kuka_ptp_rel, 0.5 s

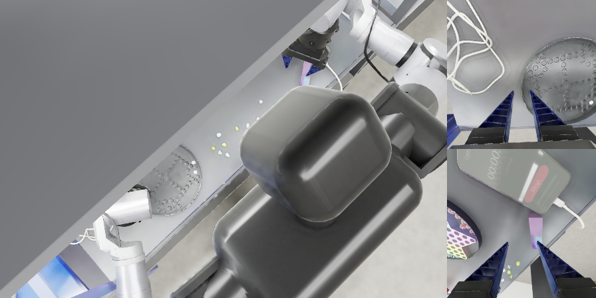R joints -8 -51 2 -100 -62 92 -15, 269 -359 51, -1 13 -99, -90 -44 -4, 62. L joints -10 39 -17 -117 31 93 57, 308 254 35, 21 0 -98, 0 -100 0, 36. Camera 75 129 1209, 14 -14 -98, -69 -73 0

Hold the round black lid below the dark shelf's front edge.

R: PTP_REL {A1 0.43, A2 -3.37, A3 3.15, A4 0.22, A5 -2.40, A6 -2.81, A7 -0.63}
R: GRIP(62.1)
L: PTP_REL {A1 -0.45, A2 1.15, A3 -1.46, A4 0.53, A5 0.67, A6 -1.35, A7 -1.31}
